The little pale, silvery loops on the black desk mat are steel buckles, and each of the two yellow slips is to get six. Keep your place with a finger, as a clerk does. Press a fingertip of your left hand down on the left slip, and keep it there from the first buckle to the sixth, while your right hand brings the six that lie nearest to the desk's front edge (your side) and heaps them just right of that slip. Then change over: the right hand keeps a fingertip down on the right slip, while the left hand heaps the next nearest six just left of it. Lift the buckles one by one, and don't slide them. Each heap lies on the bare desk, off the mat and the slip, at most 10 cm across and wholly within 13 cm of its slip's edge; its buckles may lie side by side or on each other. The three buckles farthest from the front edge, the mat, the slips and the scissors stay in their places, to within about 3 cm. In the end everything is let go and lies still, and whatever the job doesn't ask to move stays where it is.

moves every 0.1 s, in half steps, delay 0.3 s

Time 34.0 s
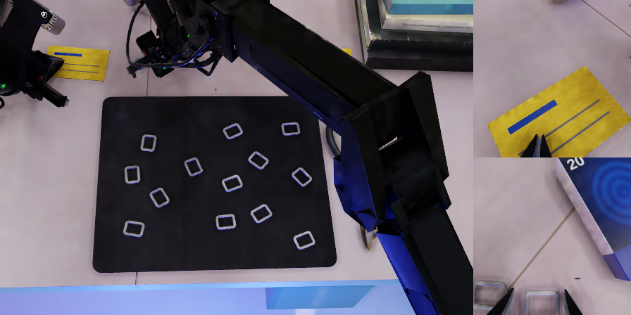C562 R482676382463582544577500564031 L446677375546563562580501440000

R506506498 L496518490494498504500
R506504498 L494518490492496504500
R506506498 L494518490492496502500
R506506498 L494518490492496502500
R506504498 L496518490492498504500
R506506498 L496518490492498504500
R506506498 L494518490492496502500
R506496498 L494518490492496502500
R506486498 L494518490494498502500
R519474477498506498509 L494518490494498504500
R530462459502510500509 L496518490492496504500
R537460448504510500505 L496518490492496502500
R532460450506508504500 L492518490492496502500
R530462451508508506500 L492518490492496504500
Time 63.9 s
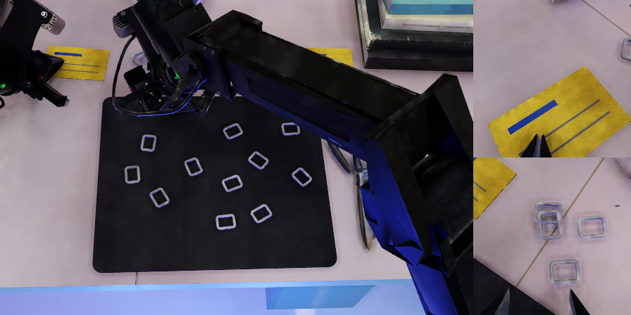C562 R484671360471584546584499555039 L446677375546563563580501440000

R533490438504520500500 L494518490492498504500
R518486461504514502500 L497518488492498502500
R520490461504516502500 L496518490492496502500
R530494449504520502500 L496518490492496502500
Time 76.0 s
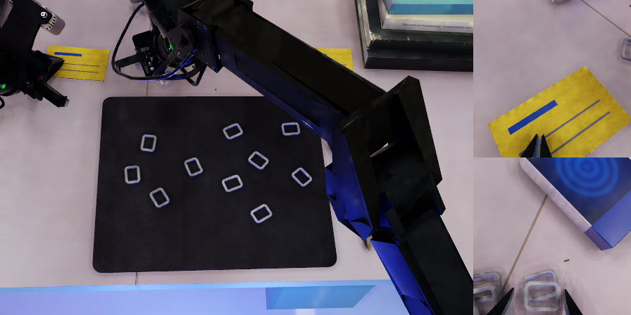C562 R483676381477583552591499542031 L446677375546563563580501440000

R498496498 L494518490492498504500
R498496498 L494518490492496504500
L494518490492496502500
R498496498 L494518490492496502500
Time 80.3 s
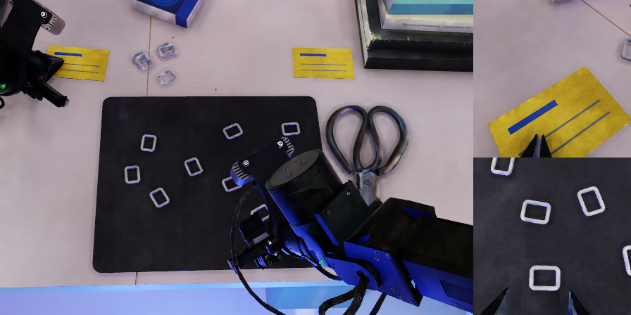C562 R518672316470583547583499555039 L446677375546563563580501440000

R498496508 L494518490492496502500
R498496508 L494518490492498504500
R498494508 L494518490492498504500
R498494506 L494518490492496502500
R498496506 L497518488492496502500
R498496506 L496518490492498502500
R498496504 L494518490492498504500
R498496504 L497518488492498504500
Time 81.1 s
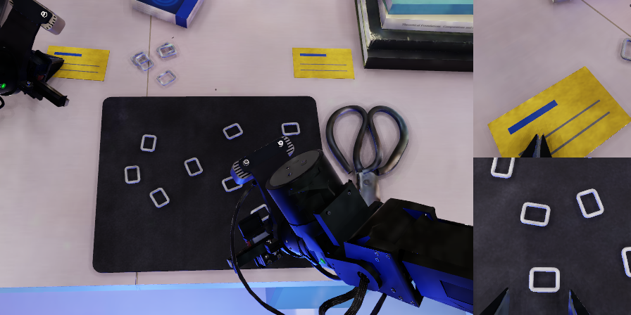C562 R518672316470583548584499555039 L446677375546563563580501440000

R498496506 L497518488492496502500
R498498506 L494518490492496502500
R498496506 L494518490492496504500
R498496506 L494518490492498504500
R498498504 L494518490492496504500
R498498504 L494518490492496502500
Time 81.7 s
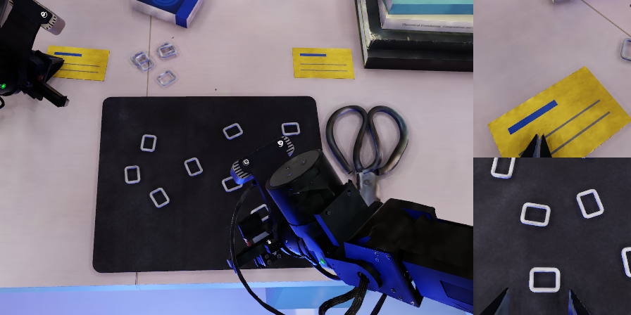C562 R518671316470582548584499555039 L446677375546563563580501440000

R498496504 L494518490492496502500
R498496504 L494518490492498504500
R498498504 L494518490492498504500
R498498504 L495518488492496502500
R498498504 L497518488492496502500
R498498506 L496518490492498502500
R498496506 L494518490492498504500
R500498504 L495518488492498504500
L497518488492496502500
R498502506 L496518490492496502500
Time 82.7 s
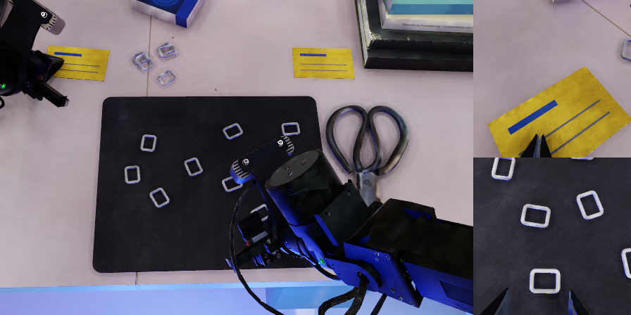C562 R518671316470582548584499554039 L446677375546563563580501440000

R498508510 L494518490492498504500
R497512512 L494518490492498504500
R497512512 L494518490492496502500
R498514508 L497518488492496502500
R498514504 L496518490492498502500
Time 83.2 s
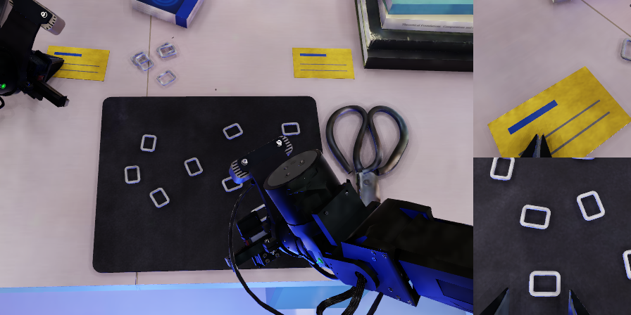C562 R518673317470582548584499554039 L446677375546563563580501440000

R498512502 L494518490492498504500
R496508504 L497518488492498504500
R498508502 L496518490492496502500
R498508500 L494518490492496502500
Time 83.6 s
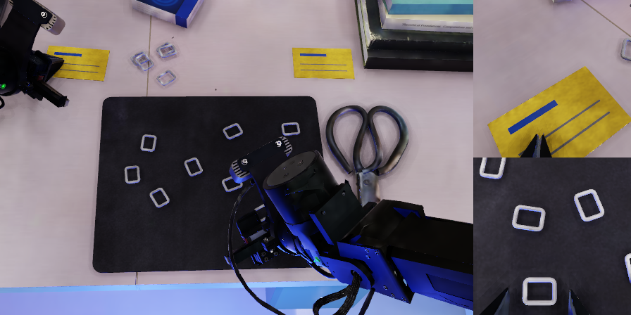C562 R518675318470582549585499553039 L446677375546563563580501440000

R500510500 L494518490492496504500
R500500500 L494518490492498504500
R500500500500500500500 L494518490492498504500
L494518490492496502500
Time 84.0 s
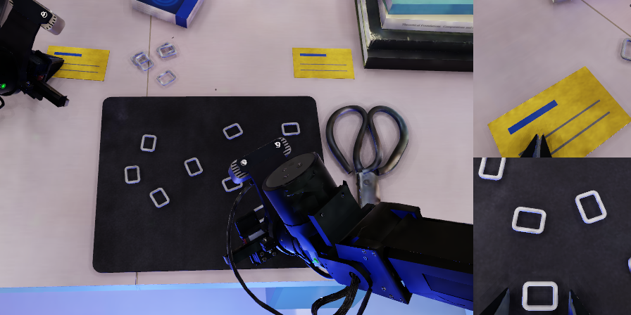C562 R517676318469581550585500553039 L446677375546563563580501440000

L497518488492496502500
R500502500500500500460 L496518490492498502500
R500502500500500500460 L494518490492498504500
R502502500500500500476 L495518488492498504500
R502502500500500498477 L497518488492496502500
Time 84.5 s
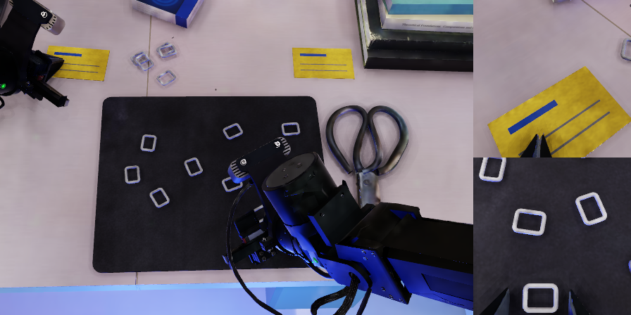C562 R517676318469581550585500553025 L446677375546563563580501440000

R502502500500500498477 L496518490492496502500
R502502500500500498477 L494518490492498502500
L494518490492498504500
L496518490492498504500
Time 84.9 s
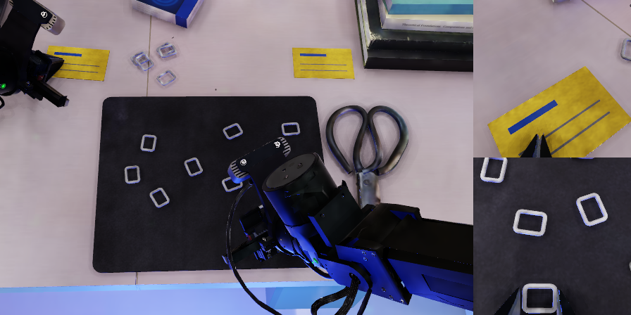C562 R517676318469581550585500553024 L446677375546563563580501440000

L495518488492496502500
L495518488492496502500
L496518490492498502500
L496518490492498504500
L496518490492498504500
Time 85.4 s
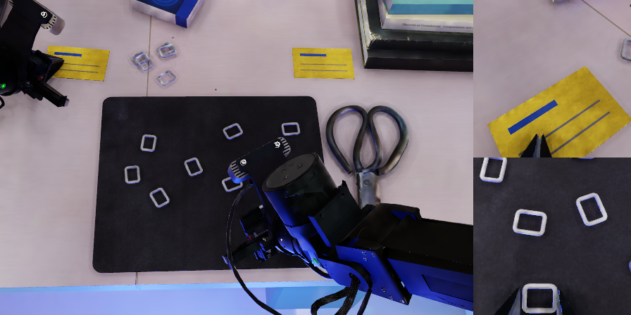C562 R517676318469581550585499553024 L446677375546563563580502440000

L495518488492496502500
L494518490492496502500
L496518490492498502500
R502490500 L496518490492498504500
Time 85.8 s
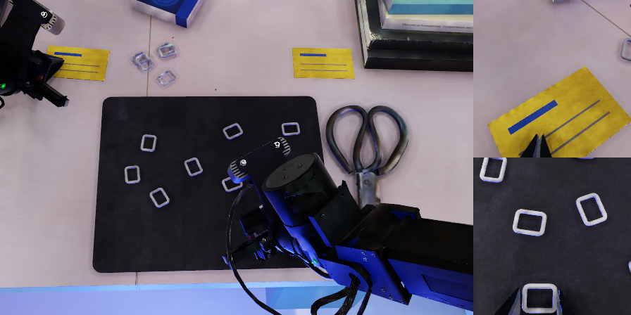C562 R517676318469581550584499554024 L446677375546563563580501440000

R502476500 L496518490492498504500
R487464517 L494518490492496502500
R470454541 L494518490492496502500
R461464556 L494518490492496502500
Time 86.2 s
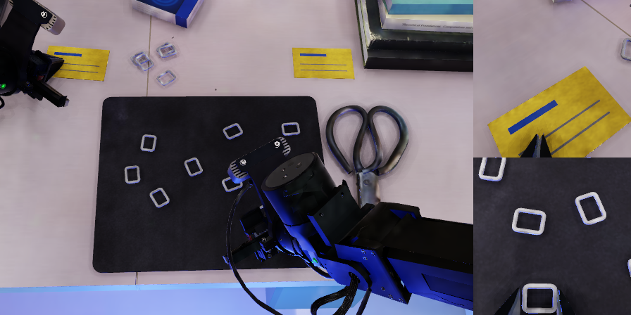C562 R518675318471582549585498553024 L446677375546563563580501440000

R461480558 L494518490492498504500
R459488558498498502490 L496518490492498504500
R457488560 L497518488492496502500
R455488562 L494518490492496502500
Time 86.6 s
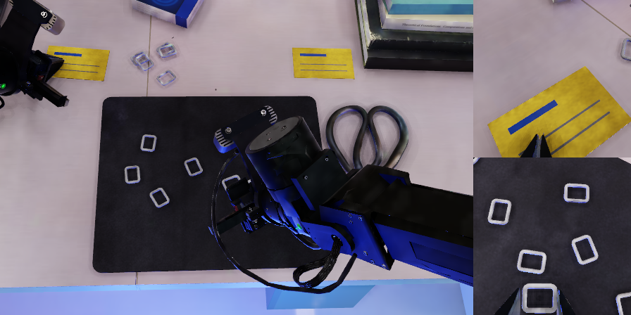C562 R512669327471582550585498553024 L446677375546563563580501440000

R455490560 L494518490492498504500
R457492560 L496518490492498504500
R455492562500496504490 L497518488492496502500
R457492562 L494518490492496502500
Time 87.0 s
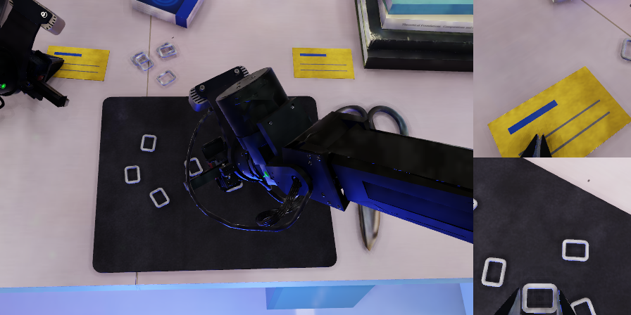C562 R504668340471582549585498553024 L446677375546563563580501440000

R457494560 L494518490492496504500
R455496560 L494518490492498504500
R455496560 L494518490492498504500
R459500558 L494518490492496502500
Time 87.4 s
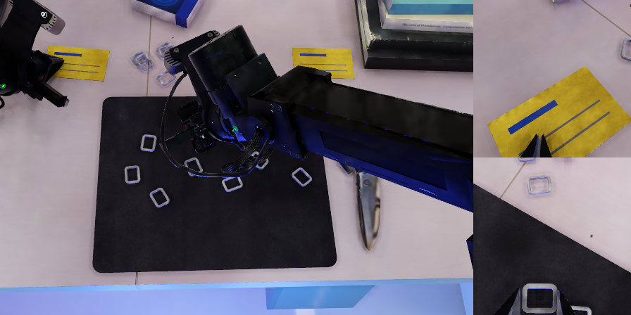C562 R497669352471582549584498554024 L446677375546563563580501440000

R463502552498498502490 L494518490492496502500
R468502543 L496518490492498502500
R474500533 L496518490492498504500
R481496523 L496518490492498504500
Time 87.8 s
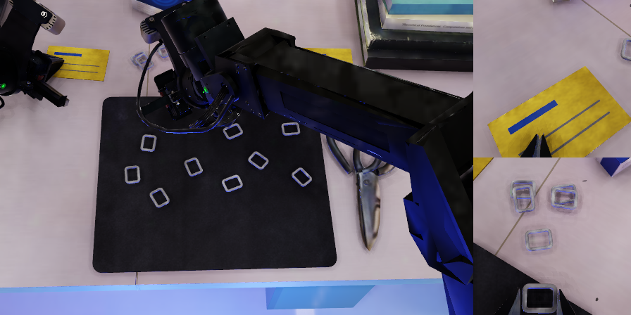C562 R488671365471583548584498554024 L446677375546563563580501440000

R485500519 L495518488492496502500
R485502515 L495518488492496502500
R487504513 L496518490492498502500
R487502511 L496518490492498504500
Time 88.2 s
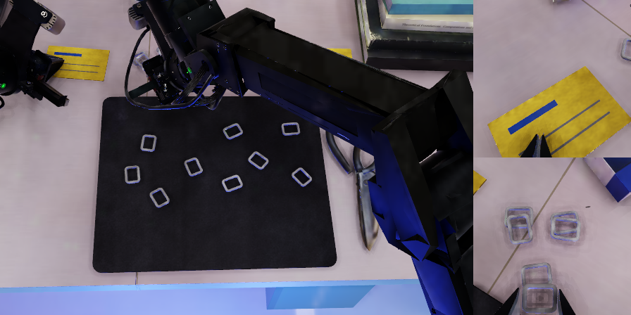C562 R486672369472583547584498554024 L446677375546563563580501440000

R487498511502498506490 L496518490492498504500
R487498511502498506490 L495518488492496502500
R487500513 L494518490492496502500
R490500510502498504514 L496518490492498502500
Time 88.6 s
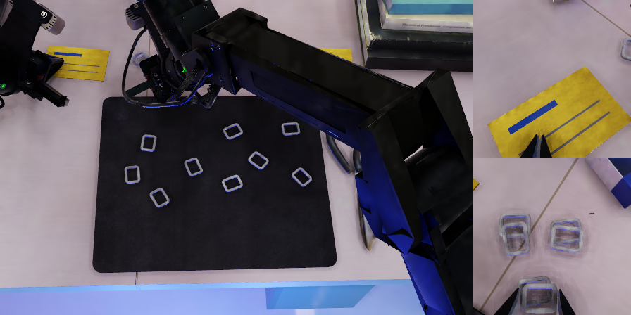C562 R485675371471583547584498554024 L446677375546563563580501440000

R494500504500498502508 L496518490492498504500
R496500500500498502505 L496518490492498504500
R496500498 L495518488492496502500
L494518490492496502500
